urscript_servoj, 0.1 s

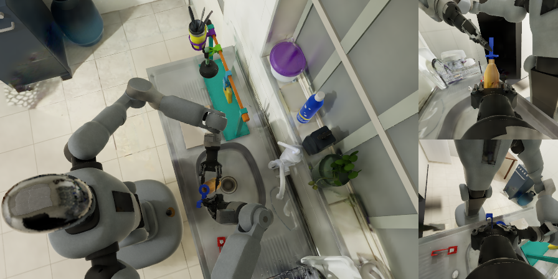R joints -129 -54 88 93 54 36 -78, 348 -61 271, -47 42 -77, 35 89 28, 4. L joints 17 -45 34 -81 -43 -14 75, 392 -13 161, -35 -89 -30, -89 42 -20, 53. Camera 347 -166 1444, 8 28 -96, 96 -29 0
servoj([-2.2495, -0.9473, 1.5391, 1.6149, 0.9475, 0.6338, -1.3557]) # right
rq_move(245) # right
servoj([0.2973, -0.7937, 0.5947, -1.4201, -0.7444, -0.2419, 1.3071]) # left
rq_move(122) # left

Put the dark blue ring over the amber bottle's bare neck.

servoj([-2.2594, -0.9558, 1.5354, 1.6066, 0.9386, 0.6329, -1.3490]) # right
rq_move(255) # right
rq_move(224) # left
